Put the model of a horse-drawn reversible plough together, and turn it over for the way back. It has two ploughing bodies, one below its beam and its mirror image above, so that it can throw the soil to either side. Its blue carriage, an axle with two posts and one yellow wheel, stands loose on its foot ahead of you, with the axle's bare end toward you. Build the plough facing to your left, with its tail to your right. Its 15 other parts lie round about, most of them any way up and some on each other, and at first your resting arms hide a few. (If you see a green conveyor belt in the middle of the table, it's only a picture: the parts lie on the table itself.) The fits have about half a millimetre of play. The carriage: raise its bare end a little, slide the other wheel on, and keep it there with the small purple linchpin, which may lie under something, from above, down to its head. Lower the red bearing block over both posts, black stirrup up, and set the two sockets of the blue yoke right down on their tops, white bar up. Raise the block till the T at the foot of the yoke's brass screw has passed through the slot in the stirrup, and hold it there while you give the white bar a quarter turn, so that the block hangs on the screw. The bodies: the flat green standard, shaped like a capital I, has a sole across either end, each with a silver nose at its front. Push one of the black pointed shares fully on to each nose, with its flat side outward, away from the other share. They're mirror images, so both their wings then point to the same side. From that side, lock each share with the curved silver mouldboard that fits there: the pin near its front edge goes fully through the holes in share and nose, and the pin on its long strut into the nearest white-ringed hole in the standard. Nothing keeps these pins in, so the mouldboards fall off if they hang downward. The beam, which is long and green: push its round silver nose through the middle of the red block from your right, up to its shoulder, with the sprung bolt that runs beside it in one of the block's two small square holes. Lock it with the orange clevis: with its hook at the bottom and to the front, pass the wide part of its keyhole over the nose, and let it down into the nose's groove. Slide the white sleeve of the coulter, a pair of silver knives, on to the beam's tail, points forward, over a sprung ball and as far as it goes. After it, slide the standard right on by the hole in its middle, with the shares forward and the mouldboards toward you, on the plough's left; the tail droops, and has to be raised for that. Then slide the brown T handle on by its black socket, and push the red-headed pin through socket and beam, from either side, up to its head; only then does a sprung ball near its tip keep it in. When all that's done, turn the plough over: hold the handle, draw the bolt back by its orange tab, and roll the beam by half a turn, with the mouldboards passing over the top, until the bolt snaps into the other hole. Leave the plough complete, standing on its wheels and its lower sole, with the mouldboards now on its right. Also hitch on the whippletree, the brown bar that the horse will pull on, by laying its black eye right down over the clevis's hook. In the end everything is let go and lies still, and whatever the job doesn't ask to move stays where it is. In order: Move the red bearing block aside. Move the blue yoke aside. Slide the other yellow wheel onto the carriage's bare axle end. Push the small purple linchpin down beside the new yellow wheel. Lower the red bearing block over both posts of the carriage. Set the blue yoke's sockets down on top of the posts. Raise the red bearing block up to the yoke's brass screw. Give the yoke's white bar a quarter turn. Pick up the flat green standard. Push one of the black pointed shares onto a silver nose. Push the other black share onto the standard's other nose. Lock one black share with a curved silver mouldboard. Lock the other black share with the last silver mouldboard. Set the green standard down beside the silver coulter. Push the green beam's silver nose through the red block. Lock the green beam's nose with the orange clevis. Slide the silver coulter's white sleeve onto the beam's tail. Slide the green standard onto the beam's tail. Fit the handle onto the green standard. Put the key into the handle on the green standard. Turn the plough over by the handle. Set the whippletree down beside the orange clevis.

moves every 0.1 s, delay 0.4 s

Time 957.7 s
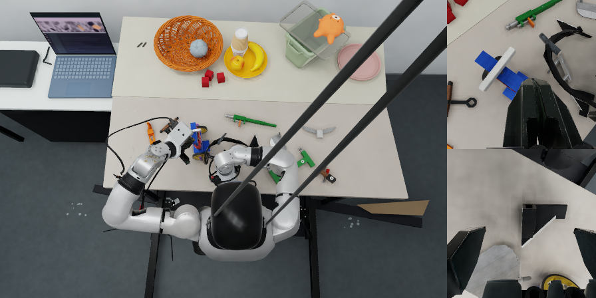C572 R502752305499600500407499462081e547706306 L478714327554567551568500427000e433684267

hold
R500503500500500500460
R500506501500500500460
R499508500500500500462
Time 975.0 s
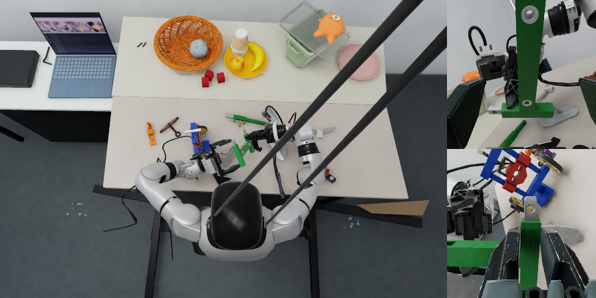C572 R521732336407536496529579554016e570710296 L515721319591470527538543418081e444709293

hold
hold
L502499502500501500460
L504497504500501499460
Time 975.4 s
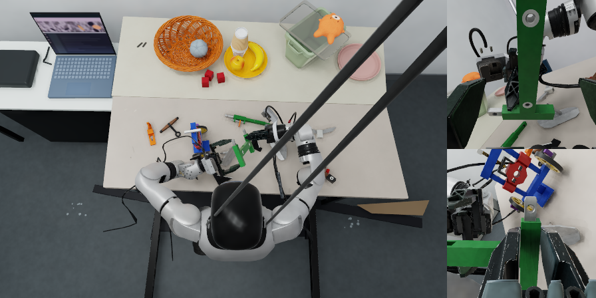C572 R521732336407536496529579554016e570710296 L515720319591470527539543418081e444709293

L506497505500500500468
L506499505499499500488
L508500504
L506500502
L506499503
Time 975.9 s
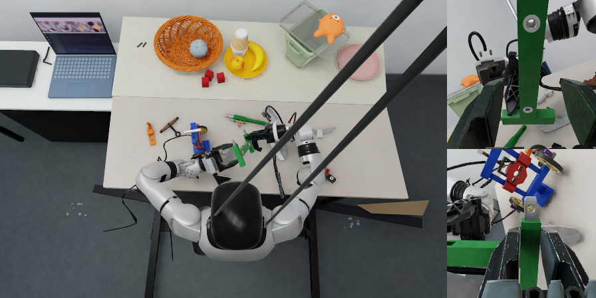C572 R521732336407536496529579554016e570710296 L516719319591468525538543418044e445709294

L507498503
L508498504
L506499503
L506499504
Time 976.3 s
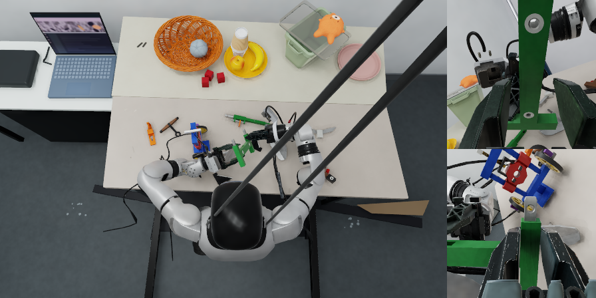C572 R521732336407536496529579554016e570710296 L518718320591469526538543418036e446709295

L507498503
L508497504
L506498503
L504499502500500500464
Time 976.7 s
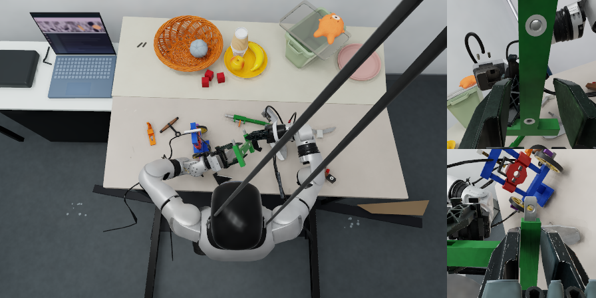C572 R521732336407536496529579554016e570710296 L520718320591469526538543418036e447709296

L502500502500500500464
L501500501500500500478
L501500501500500500481
L501500501500500500481
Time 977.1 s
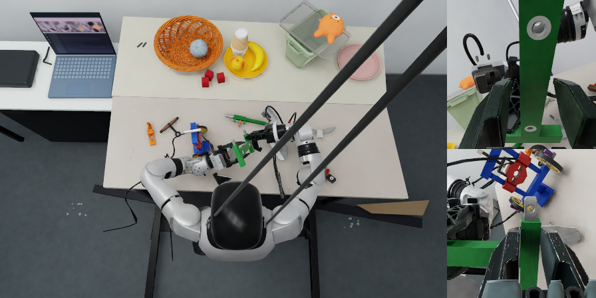C572 R521732336407536496529579554016e570710296 L522717321591469526538543418029e448709297

L501500501500500500481
hold
hold
hold
hold
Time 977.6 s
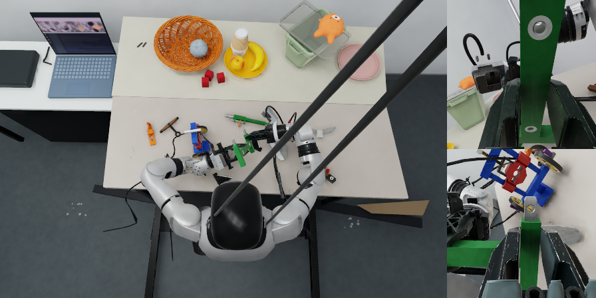C572 R521732336407537496529579554016e570710296 L523717321591469526538542418020e448709297

R499499500500500500516
R499499500500500500516
R499499500500500501514
hold
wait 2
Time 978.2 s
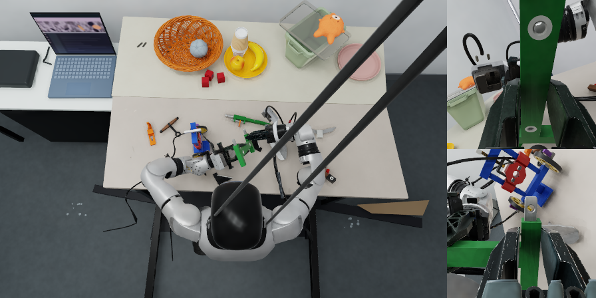C572 R521733335407537496529579553023e570710296 L523717321591469526538543418020e449709297

hold
R504500500
R506499500
R514496500
R521494501
R525493501
R525493501
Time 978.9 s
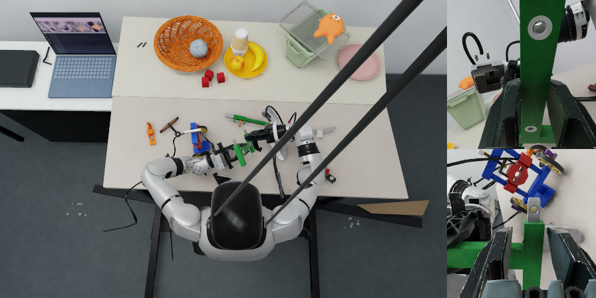C572 R521732335407535496528580554032e571710296 L523717322591469526538543418020e449709297

R525494500
R525494500
R517497500
R509500500
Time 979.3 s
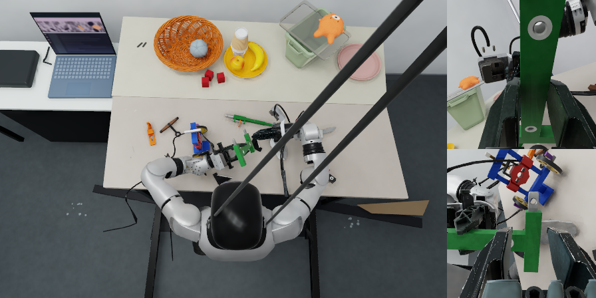C572 R527729336406534496527580554032e572707295 L523717322591469526538543418020e449709297

R503502500
R502501501
R502501501
R502501500
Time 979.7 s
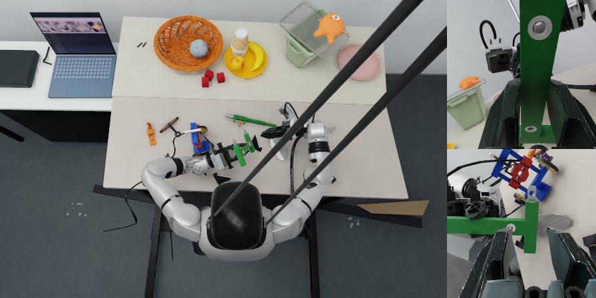C572 R534727336406534496527580554032e573704295 L523717322591469526538543418020e449709297

hold
hold
hold
hold
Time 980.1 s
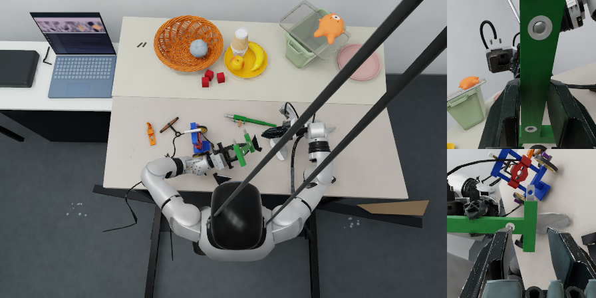C572 R534727336406535496528580554032e573704295 L523717322591469526538543418020e448708297

hold
L498479504507501507490
L496458508514503514490
L494456514521504522490
L494469514522505525490
L492486518523504527490
L490494522525503527490
L490502523526503527490
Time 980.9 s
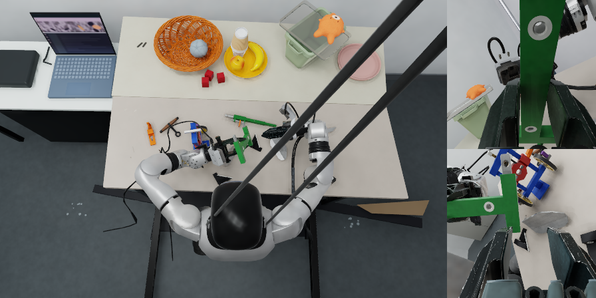C572 R535727336407536496528579554032e573704295 L521709323594473522534554423020e446701297

L490503523528503527490
Re501494500 L491504521529504526490
Re501493500 L490504522529504526490
L489506523529504527490
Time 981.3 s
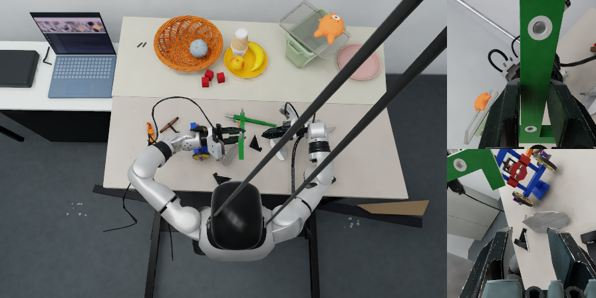C572 R535727336407536496528580554032e573704295 L519702328599503510503582442020e445688294

L489505524529504527490
L489506524529504527490
L488506524529504526490e512494505
R486501487511490501528 L488506525530504526490e511494504
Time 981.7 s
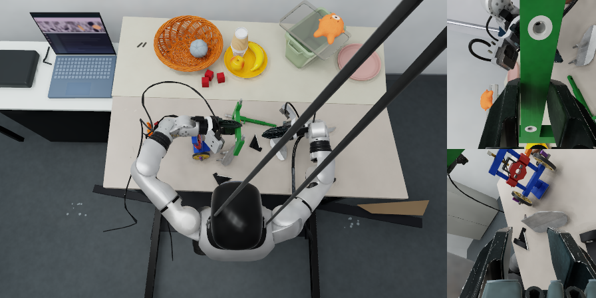C572 R535727336407536496529579554032e574702295 L516705334594533509470591472020e449684296

R473502473522480501528 L488504525530504526490
R461500463530472503517 L489505525530504527490
R457496462533470505500 L489504525530504526490
R457496462533470505500 L489505526530504526490
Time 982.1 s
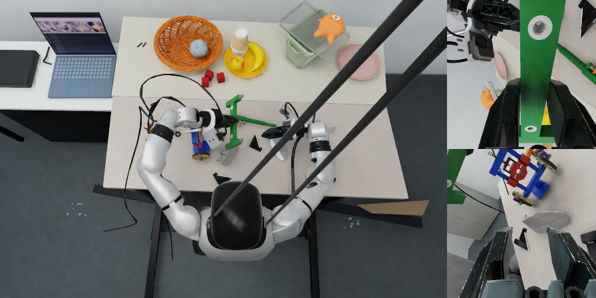C572 R534727336407536496528579555037e574703295 L512709340580558516440580504020e454680298

R459498462533470505500e500505498 L490504525531504526490
R459506462533470504500 L494500519521503516490
R460514460532471503500 L498495512512501507490
R464530465529474503500 L500492508505499501490
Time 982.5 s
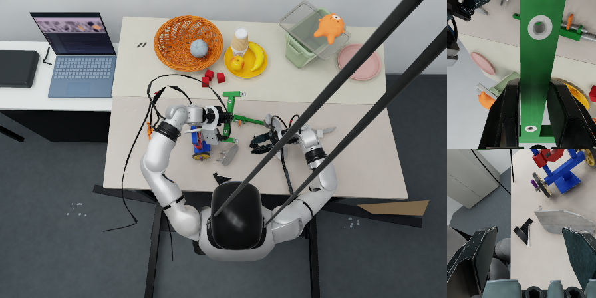C572 R523729324410537479505558581059e577707291 L508713347559574533420550532020e456678299

R470545469525477503500 L501492506504498499490
R477557477519482502500 L501492506503498499490
R483562483516486501500 L501492506503498498490
R492543491509493500500 L501494504
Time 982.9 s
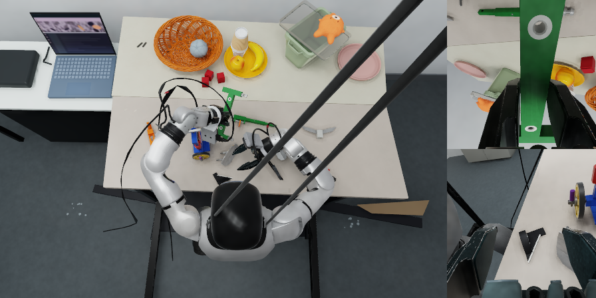C572 R509732311418544464472523593059e575711291 L505716351546577544414527544020e457677298

R498521495505496499500 L500495502
R501505498 L500497502
R500502497
R499500498
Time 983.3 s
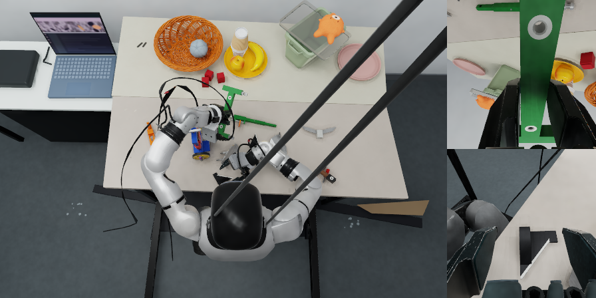C572 R501750303424550458453503588059e570720291 L505715352546576546414526543020e457676298

R499500498
hold
R498502498500499501470
R497504497500499501470
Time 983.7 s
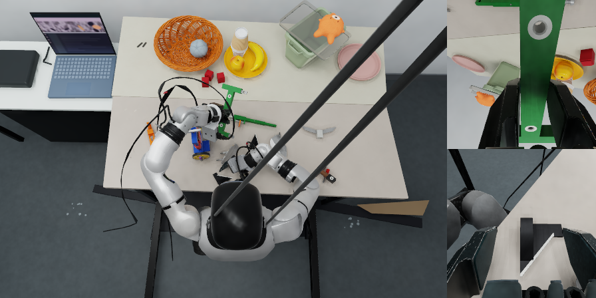C572 R501753303425552458452501588059e569722290 L505714353546575548414526543020e457676298

R496507496500499500482
R497507497
R496507497
R496508497
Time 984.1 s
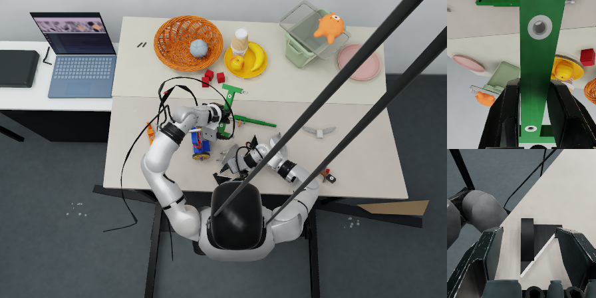C572 R501753302425551458451500587041e568722290 L505714353547575548414526543020e457676298

R496509497
R497508498
R497508498
R496508497
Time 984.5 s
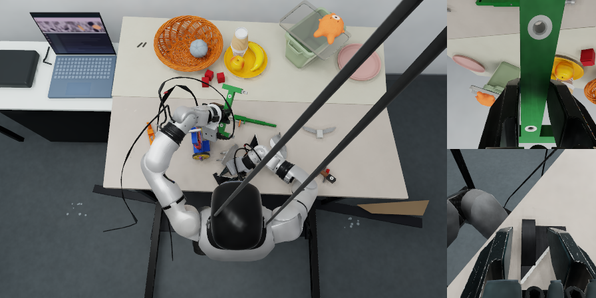C572 R500755301426552457450500587031e567723290 L505714353547575548414526543020e457676298

R496509497
R497508497
R498506498499499500469
R499503498499499500469
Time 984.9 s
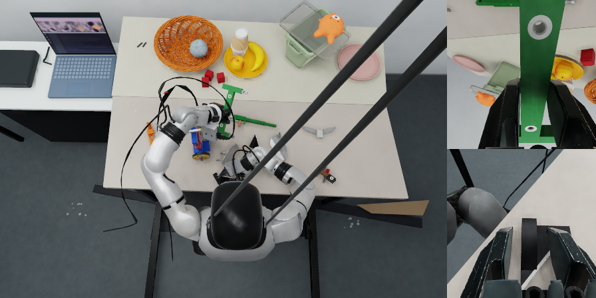C572 R498758301426552458450500587031e566725290 L505714353547575548414526543020e457676298

R500502498499500500483
R501502499499500500487
R501502499499500499487
R501502499499500499487
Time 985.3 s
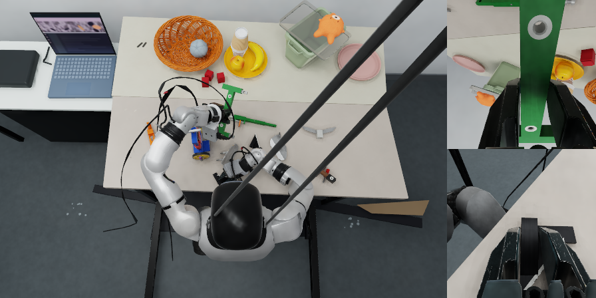C572 R497760300426552458450500587017e565726290 L505714353547575548414527543020e457676298

R500502499
hold
hold
R500500500500500500490
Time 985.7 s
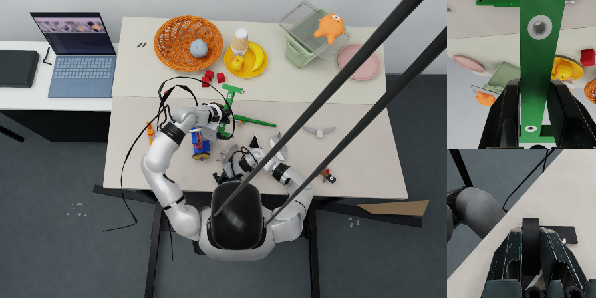C572 R497760300425551457450499587014e565726290 L505714353547575548414527543020e457676298

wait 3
R503487499501502500490
R506474499502504499490
R522476495509515499490 L516512491502498499490
R534486492515525498490 L532525483503495498490
R544495489520531497490 L545532476504494496490
R541494490523530498490 L548531475505493495490
R542492493524530498490 L547530476506492495490
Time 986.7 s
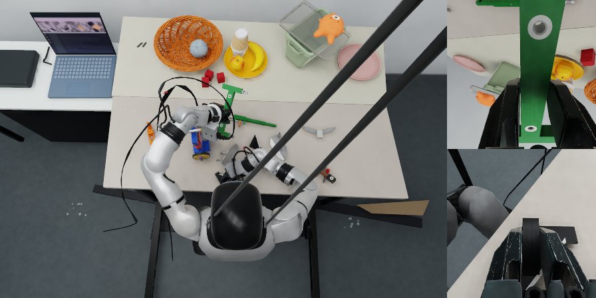C572 R500757300425554462455499589014e570723287 L506714353546574548413526542020e457677299

R543491495524530498490 L547529476506492495490
R543485502514531499490 L529516487506494497490
R543481508503531502490 L511503496504497498490
R534475517487527507490 L498497504503498500490
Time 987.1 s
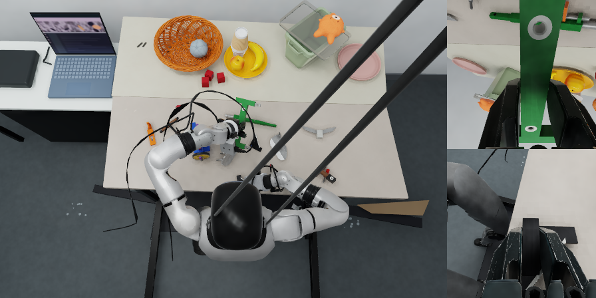C572 R519758296424564504491484598014e587711269 L520726345545572553411528538020e459682302

R526475521476523510490
R518474525468517513490
R513475525465514515490
R511476525463511515490
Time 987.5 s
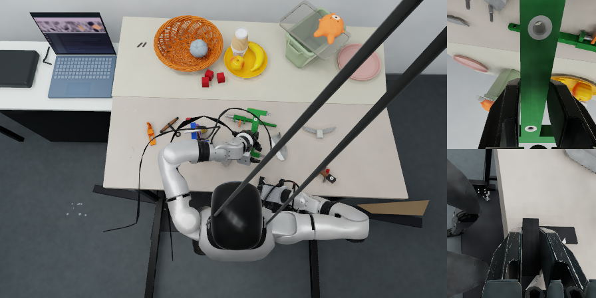C572 R536755296435566537525473593014e590692260 L530732341544568559410529533020e466688306

R510477523462510514490
R510477522461509514490
R513478521460509513490
R514480520459509512490
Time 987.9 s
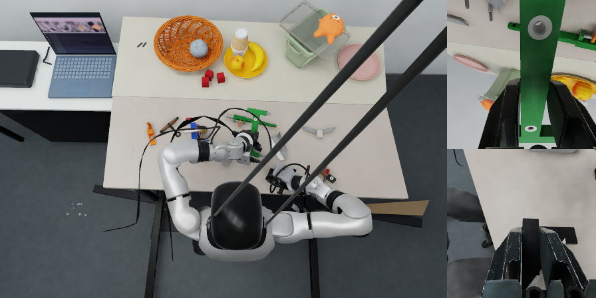C572 R542747303432569524543511590014e588685263 L530732341544567560410529533020e466688306

R514483519458509510490
R504494515470508506490
R495503512482507502490
R494505506493504500490
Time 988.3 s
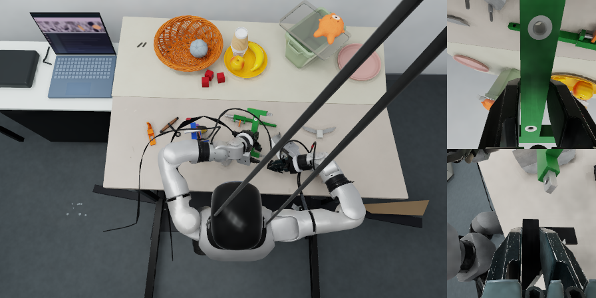C572 R542738312420560499541555573014e589696270 L530732341544567560410529534020e466688306

R498500506
R502498504
R501497503
R501497503
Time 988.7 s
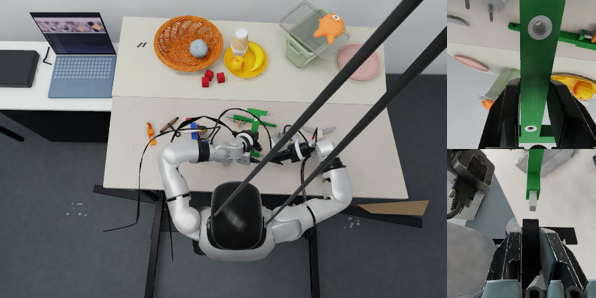C572 R542736316416552486540578548014e585701281 L530732341544567560410529534020e466688306

R501497503
R501496503
R500497503
R500497502
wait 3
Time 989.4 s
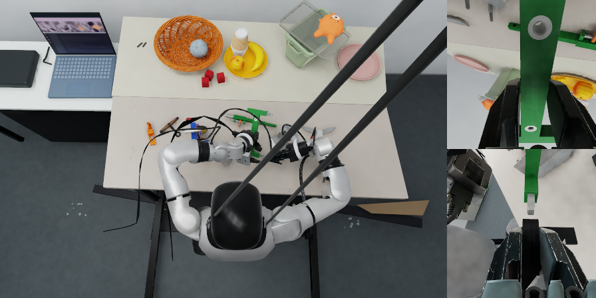C572 R541736317416553486541578547014e584702282 L530732341544567560410529534020e466688306

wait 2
R498502501
R495503502500501498490
R493504502
R494502501
R495501500
